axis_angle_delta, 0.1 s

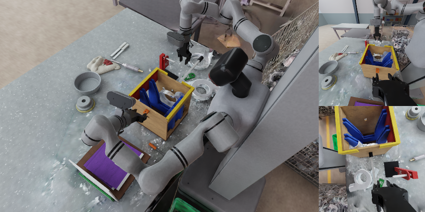R 353 -217 228, -8 4 -100, 98 -18 -9, 33. L 316 237 302, 9 -70 -70, -99 -13 0, 44. Camera -27 595 1090, 31 -46 -83, -83 -56 0

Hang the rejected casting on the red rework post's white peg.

right position: 0.0 1.9 0.7; rotation: -0.94 0.02 -0.34 2.0; gripper: 3.4
left position: 0.0 0.0 0.0; gripper: 4.4
